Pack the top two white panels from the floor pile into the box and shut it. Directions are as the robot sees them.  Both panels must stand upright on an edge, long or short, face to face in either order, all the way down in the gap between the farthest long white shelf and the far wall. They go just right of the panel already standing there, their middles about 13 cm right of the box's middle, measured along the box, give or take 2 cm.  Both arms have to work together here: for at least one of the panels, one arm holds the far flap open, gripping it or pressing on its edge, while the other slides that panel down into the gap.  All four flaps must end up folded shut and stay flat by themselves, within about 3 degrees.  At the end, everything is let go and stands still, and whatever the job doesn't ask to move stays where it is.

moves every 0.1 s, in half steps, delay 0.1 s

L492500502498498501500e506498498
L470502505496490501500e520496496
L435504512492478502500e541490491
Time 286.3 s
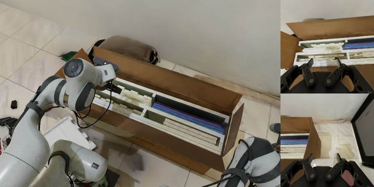C555 R628695322523586546590499457089e515645222 L467699401521588543588502453090e412655260

L392508515487464504500e570484488
L348508517481452506500e598476490
L315506510477442507500e621466497
L291504497473432507500e636460512
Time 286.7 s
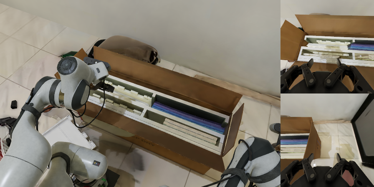C555 R628695322523586546590499457089e515645222 L453701402514590540595500468090e420655258

L278502476468426506500e643454528
L273502452467422502500e642452545
L276500428466420498500e636452560
L288498406465418496500e628452573
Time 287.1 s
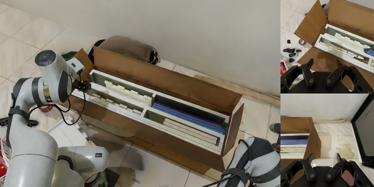C555 R628695322523586546590499457089e515645222 L422703397500596530600498504090e440651259

L305496388467420494500e614454583
L327494377467424494500e597456589
L351492373470430491500e579460590
L377492377472436490500e561464586
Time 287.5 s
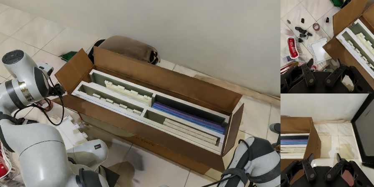C555 R628695322523586546590499457089e515645222 L394704380496599514590497543090e458646268

L402490390476444491500e544468578
L427490410481456493500e529474564
L450490436486470496500e515480548
L469492462489482497500e505486530
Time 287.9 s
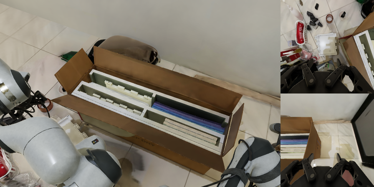C555 R628695322523586546590499457089e515645222 L380703364500600504574497567090e466642278

L483492478491492499500
L488492487492496501500
L488492489492496502500
L488492489494498502500
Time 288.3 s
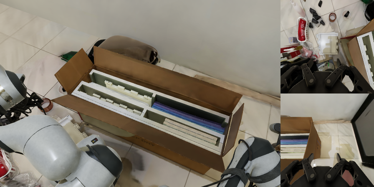C555 R628695322523586546590499457089e515645222 L379703363501600503572497569090e467642280

L488492489494498502500
L491492490
L492496494
L494498495
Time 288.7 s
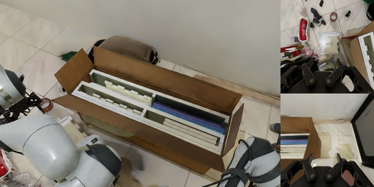C555 R628695322523586546590499457089e515645222 L378703362500600501572499570090e466641280

hold
hold
hold
hold
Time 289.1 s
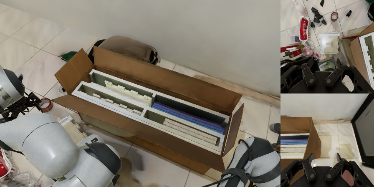C555 R628695322523586546590499457089e515645222 L377702361500600500571500570090e466641281

hold
L502518499500500500460
L502536499500500500460
L502566499500500500460
L501592502501500502460
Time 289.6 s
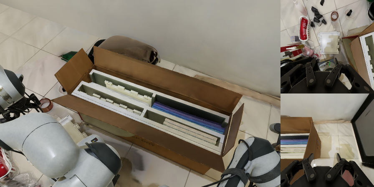C555 R628695322523586546590499457089e515645222 L378704361501600500571500570067e466641281

L499600504503500501469
L501606502503500501479
L501606502503500501489
L501608502
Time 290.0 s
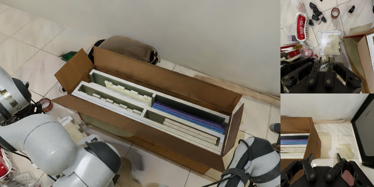C555 R628695322523586546590499457089e515645222 L378719361501600498571500570028e466640282

L499580503
L499580503
L499584503
L499598503
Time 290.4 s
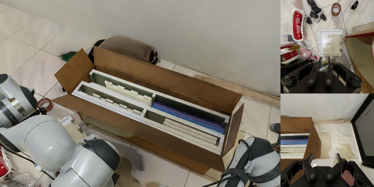C555 R628695322523586546590499457089e515645222 L378730361501600498572501570028e465639284

L500580500
L500584500
L499586503
L499598503
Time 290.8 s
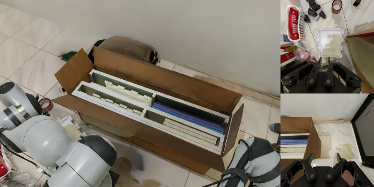C555 R628695322523586546590499457089e515645222 L378740361501600498572501570028e463638286

L501578502
L503582501
L501586502
L501598502
